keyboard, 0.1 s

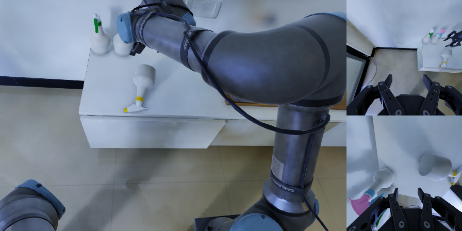R -64 599 686, -32 94 7, 21 14 -97, 61. L -426 316 320, -7 88 48, 99 1 13, 88. Camera 734, 14 83 53, 99 -17 0

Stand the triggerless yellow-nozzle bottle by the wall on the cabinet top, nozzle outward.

R> d5 s9 i1 q2 l2
